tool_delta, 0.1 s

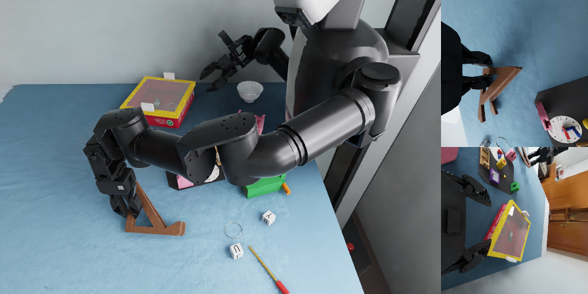R -81 610 1030, -79 56 -24, -31 -3 95, 92. L -258 685 443, 8 99 -10, 99 -9 -11, 19. Camera 724, 0 68 73, 100 0 0

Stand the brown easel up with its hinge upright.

L502494493501516488481
